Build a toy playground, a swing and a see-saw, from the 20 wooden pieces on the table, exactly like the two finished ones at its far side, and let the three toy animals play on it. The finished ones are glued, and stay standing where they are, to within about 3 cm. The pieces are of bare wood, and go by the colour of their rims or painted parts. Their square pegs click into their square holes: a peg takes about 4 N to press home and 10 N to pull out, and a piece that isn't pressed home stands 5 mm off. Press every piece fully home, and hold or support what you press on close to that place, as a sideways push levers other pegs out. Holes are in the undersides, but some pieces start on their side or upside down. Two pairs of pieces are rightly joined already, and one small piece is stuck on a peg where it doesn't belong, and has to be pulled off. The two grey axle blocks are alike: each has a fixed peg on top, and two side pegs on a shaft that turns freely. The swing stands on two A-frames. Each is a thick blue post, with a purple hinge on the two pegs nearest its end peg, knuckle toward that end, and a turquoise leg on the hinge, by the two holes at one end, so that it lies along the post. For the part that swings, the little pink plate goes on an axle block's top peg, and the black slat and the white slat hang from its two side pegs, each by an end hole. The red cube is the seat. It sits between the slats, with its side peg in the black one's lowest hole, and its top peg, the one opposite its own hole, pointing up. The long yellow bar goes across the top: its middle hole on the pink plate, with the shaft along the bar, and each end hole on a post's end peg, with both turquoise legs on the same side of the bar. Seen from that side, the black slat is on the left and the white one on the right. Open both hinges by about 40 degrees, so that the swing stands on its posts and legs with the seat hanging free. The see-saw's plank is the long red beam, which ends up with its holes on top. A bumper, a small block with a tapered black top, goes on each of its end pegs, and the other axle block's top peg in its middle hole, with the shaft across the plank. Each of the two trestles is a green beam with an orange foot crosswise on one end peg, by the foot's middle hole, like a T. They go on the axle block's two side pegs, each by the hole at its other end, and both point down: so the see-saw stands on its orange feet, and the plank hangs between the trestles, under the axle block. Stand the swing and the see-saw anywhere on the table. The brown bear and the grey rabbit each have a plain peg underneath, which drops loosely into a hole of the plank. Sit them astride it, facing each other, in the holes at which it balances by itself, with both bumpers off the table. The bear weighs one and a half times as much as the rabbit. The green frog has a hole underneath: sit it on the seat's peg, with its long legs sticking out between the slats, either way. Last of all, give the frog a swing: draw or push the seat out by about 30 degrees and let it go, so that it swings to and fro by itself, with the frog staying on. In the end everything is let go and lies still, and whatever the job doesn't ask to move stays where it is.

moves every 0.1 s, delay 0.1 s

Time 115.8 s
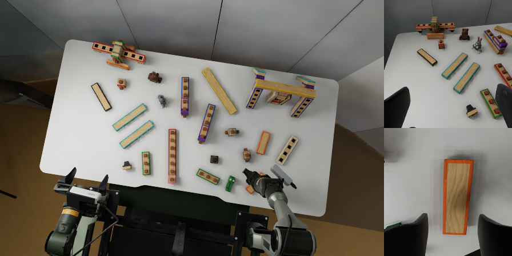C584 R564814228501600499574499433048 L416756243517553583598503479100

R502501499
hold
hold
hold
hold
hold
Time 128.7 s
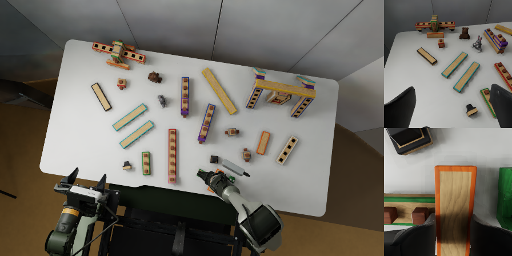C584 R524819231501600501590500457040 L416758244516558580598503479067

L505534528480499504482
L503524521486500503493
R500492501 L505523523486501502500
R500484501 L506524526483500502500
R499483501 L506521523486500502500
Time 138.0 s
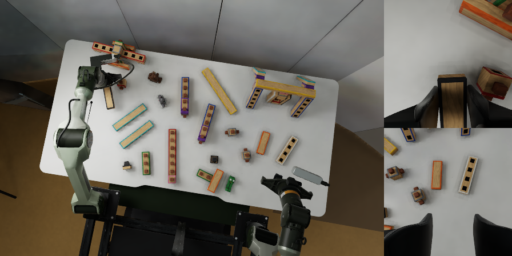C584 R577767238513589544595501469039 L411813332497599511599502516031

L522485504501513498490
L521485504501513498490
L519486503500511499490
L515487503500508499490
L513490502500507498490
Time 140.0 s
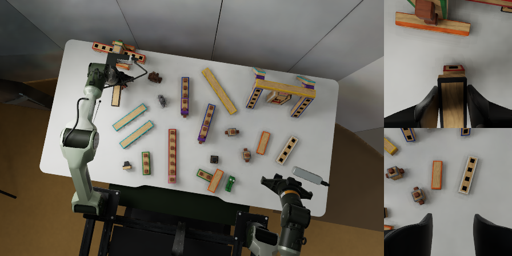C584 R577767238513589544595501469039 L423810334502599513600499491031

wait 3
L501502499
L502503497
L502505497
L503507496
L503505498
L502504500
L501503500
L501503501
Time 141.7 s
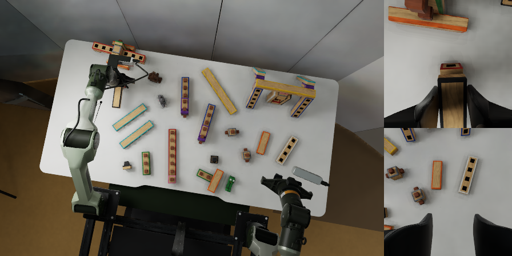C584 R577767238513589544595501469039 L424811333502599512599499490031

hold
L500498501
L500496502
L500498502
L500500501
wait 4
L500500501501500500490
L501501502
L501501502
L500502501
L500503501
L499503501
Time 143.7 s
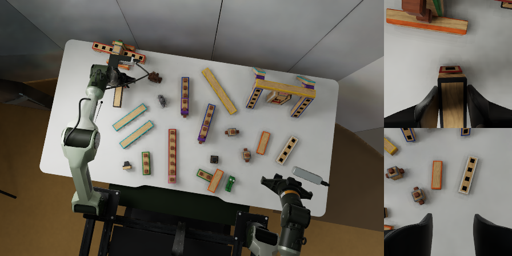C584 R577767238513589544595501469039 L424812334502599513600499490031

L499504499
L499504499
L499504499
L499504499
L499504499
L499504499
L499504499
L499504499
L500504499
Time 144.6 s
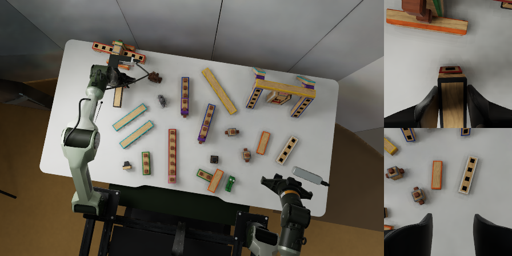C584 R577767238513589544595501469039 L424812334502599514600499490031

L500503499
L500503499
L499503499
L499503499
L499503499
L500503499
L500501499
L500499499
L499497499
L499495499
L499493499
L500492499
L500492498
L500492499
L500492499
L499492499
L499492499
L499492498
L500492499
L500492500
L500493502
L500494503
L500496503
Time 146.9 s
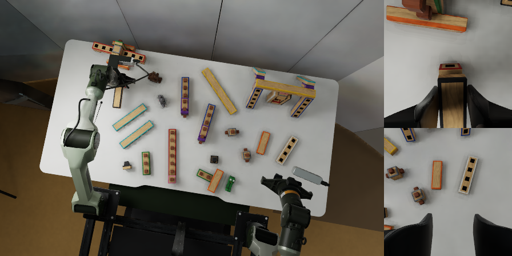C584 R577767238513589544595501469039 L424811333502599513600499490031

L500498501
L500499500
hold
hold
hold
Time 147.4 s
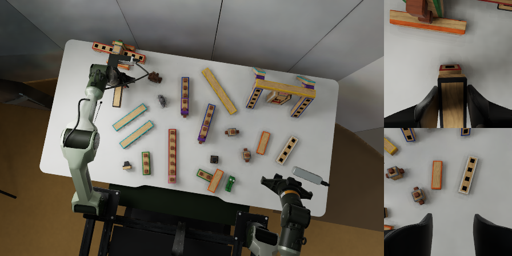C584 R577767238513589544595501469039 L424810333502599513600499490031

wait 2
L499501499500499500490
L498503499
L497505500
L498504500
L498503501
L498503501
L499502502
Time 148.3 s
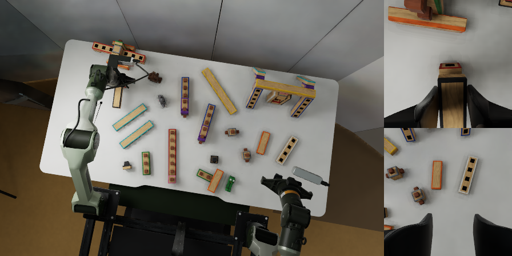C584 R577767238513589544595501469039 L424811333502599513600499490031

L499502502
L499502502
L499502502
L499502501
hold
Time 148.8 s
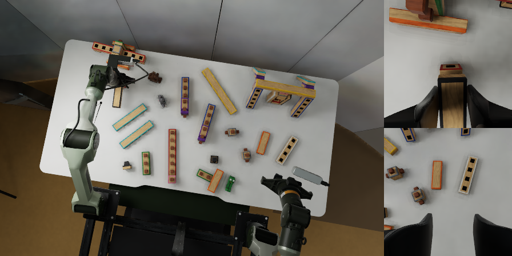C584 R577767238513589544595501469039 L424811333502599514600499490031

hold
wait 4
L500501500
L500502501
L500502501
L500502501
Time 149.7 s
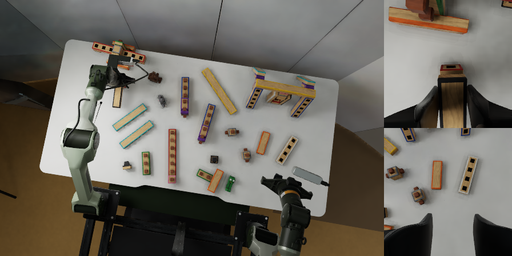C584 R577767238513589544595501469039 L424812333502599513600499491031

hold
L500501501
hold
L500502500
L500503500
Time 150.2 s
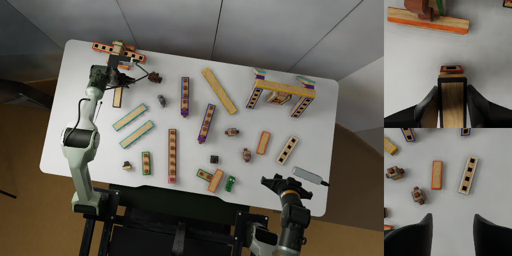C584 R577767238513589544595501469039 L424812333502599514600499491031

L500504500
L500504499
L500504499
L500504499
L500504499
L500504499
L500504499
L500503499
hold
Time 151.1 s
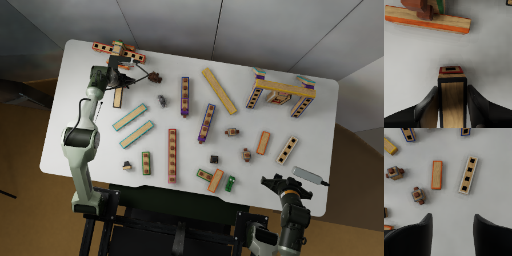C584 R577767238513589544595501469039 L423814333502599514600499491031

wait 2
L500502499
L500506497
L500509496498501500490
L500511495
L500514494497501501490
L499517493496500501490
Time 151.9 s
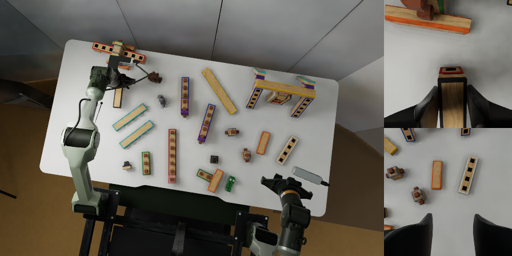C584 R577767238513589544595501469039 L423814333502599514600499491031

L500516493496500501490
L500514493496500500490
L499513493497500500490
L499513493497500500490
L500505497498501500490
L501498501500501500490
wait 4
L499490500502500500490
L498480500503500499490
L491477500509500498490
L485476501514499497490
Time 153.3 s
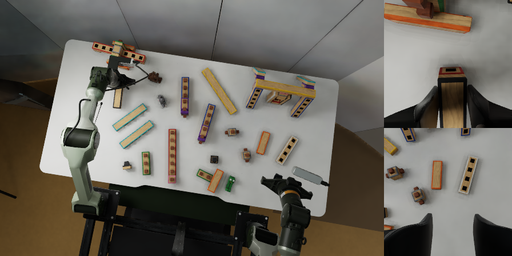C584 R577767238513589544595501469039 L423814333502599515600499491031

L480482502518498497490
L480488504519498498490
L484490505517498499490
L489494505513498499490
L493496505510499500490
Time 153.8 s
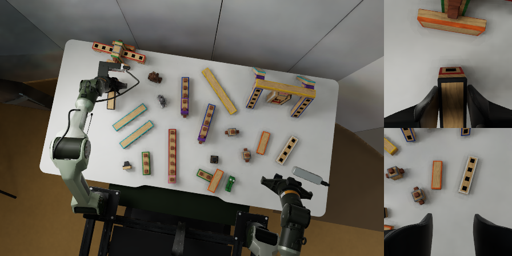C584 R577767238513589544595501469039 L416811332504594534600498492031

L494498505508499500490
L494499504507499500490
L494498504507499500490
L494499503507498500490
L495497504506499500490
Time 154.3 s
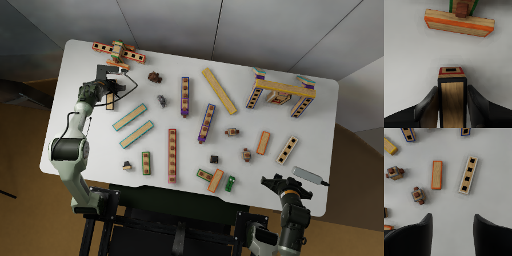C584 R577767238513589544595501469039 L414813332504592539600499493031

L497495504505499499490
L498493505504499499490
L498493504503499499490
L498493503
L498493503
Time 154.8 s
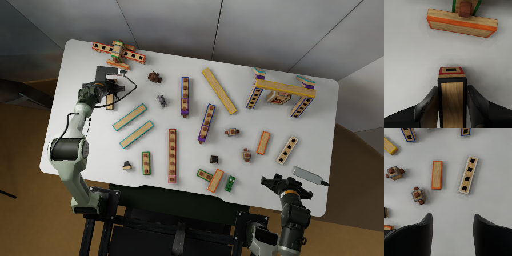C584 R577767238513589544595501469039 L413814332504591541600499493031

L499493503
L500495502
L500497501
hold
hold
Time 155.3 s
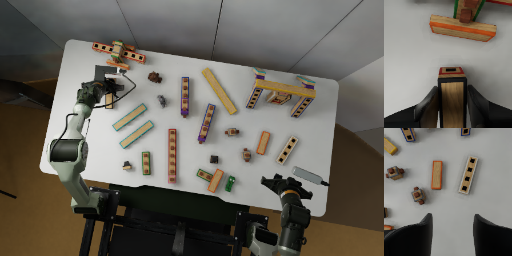C584 R577767238513589544595501469039 L413812333504590543600499494031

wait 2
L500503500
L500507500
L500509500
L500509500
L500509499
L500507498
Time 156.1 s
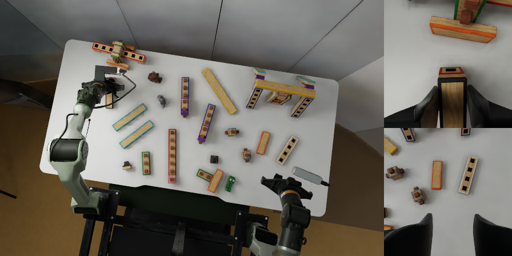C584 R577767238513589544595501469039 L413813333504590544600499494031

L500506498
L500506499
L500506499
L500505499
L500502500
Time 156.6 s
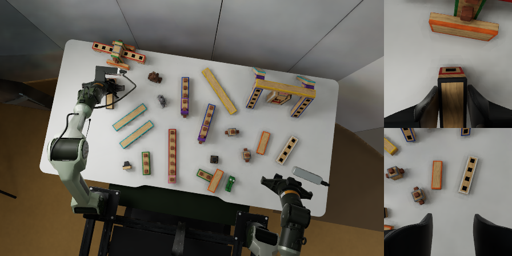C584 R577767238513589544595501469039 L413814333504590543600499494031

hold
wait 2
L500500500500500500519
L500500500500500500519
L500500500500500500516
hold
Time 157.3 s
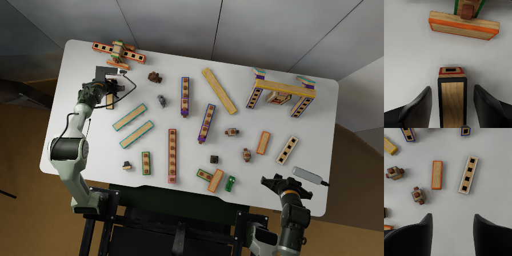C584 R577767238513589544595501469039 L413814333504590543600499494049

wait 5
L501489495
L502479489
L515478483496500498500
L529484478493500495500
L536492476491501494500
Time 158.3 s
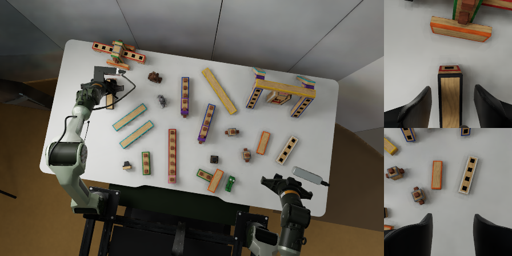C584 R577767238513589544595501469039 L414809331505590543600497495049

L541497475489501494500
L542500474489500494500
L544501474488500494500
L531499483492500495500
L530498482492499495500
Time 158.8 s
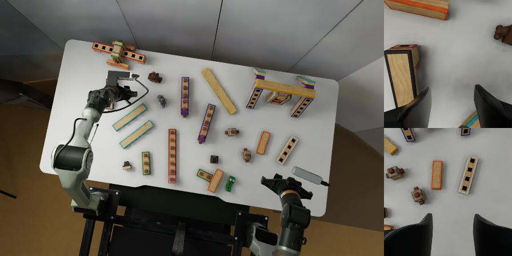C584 R577767238513589544595501469039 L431809321512595530599489493049

L533498480491499495500
L538498476489499495500
L530497481492500497500
L528498479491500497500
L530499475490500497500
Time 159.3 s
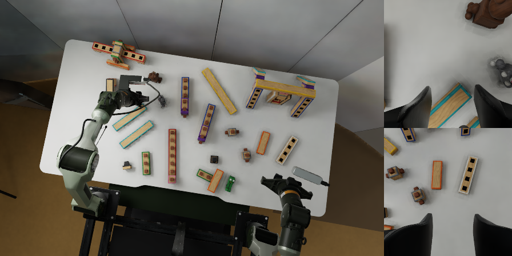C584 R577767238513589544595501469039 L442810314517596520599484495049

L535500470488500497500
L527499477491500497500
L525500475490500498500
L526500471489500499500
L530501466486500499500
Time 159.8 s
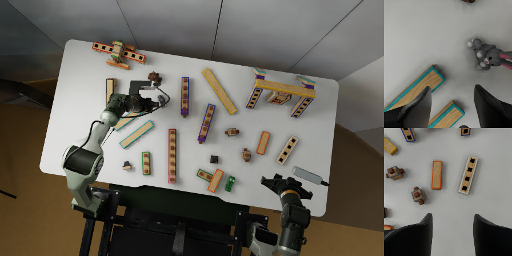C584 R577767238513589544595501469039 L452810307520597511598481497049

L524501472489500499500
L522502470489500500500
L523502467488500501500
L526503460486500501500
L519502468488500501500
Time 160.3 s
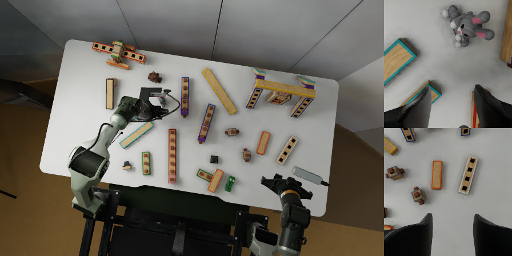C584 R577767238513589544595501469039 L462811296520598498598480499049

L517502467488500502500
L518502463487500502500
L520502457485501503500
L516501466488501503500
L513500464487501504500
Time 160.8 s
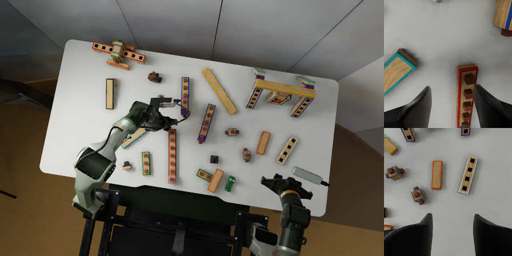C584 R577767238513589544595501469039 L470812283519597483598481501049

L513500461486501505500
L515501454484501506500
L511500464488501504500
L508500463488501505500
L507499461487501506500
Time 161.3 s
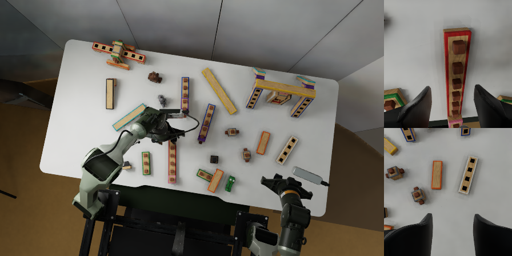C584 R577767238513589544595501469039 L475813270514594469599486502049

L506500457486501508500
L505500461487501508500
L503501467489501506500
L501502473492501505500
L500503477493501505500
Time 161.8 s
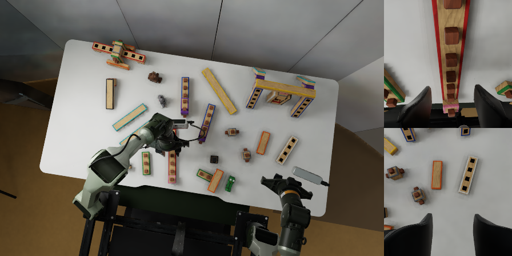C584 R577767238513589544595501469039 L478814258507590458600493502049

L498503479493501505500
L497503480493500505500
L496502481494500504500
L496502481494501504500
L496502481494501505500
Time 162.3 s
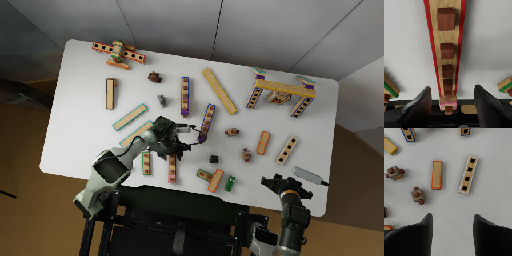C584 R577767238513589544595501469039 L479815253505589454600496502049

L496502482494501504500
L496501485495500504500
L495500488496500503500
L495499489496501503500
L495499490496501503500
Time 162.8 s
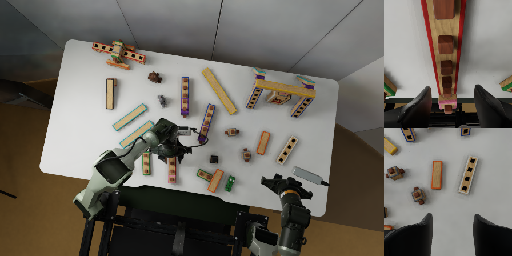C584 R577767238513589544595501469039 L479816251504588452600497502049

L495499490496501503500
L495499490496501503500
L496499492497500503500
L497500495
L498500497
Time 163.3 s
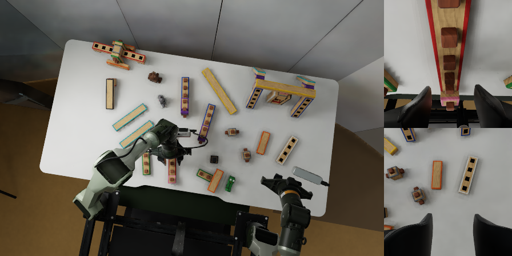C584 R577767238513589544595501469039 L478815249502587450600499501049

hold
hold
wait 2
L500506497
L500510494
L501512493
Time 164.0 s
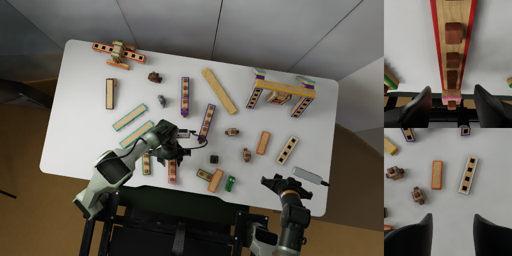C584 R577767238513589544595501469039 L477816247500586449600501502049

L502510497
L503509500
L503509500
L504509499
L503510498
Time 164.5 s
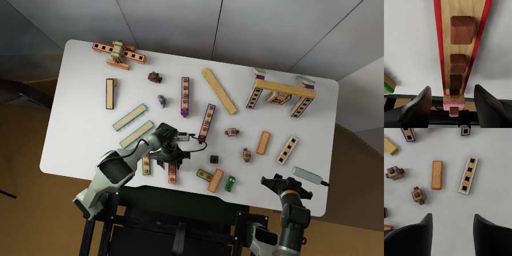C584 R577767238513589544595501469039 L477819244500586448600502502049

L503510499
L503508500
L503505502
L504503503
L503502503
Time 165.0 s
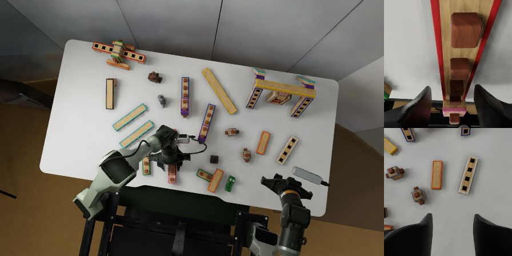C584 R577767238513589544595501469039 L477821243500586448600502502049

L503502503
L503502504
L503502503
L502501502
hold
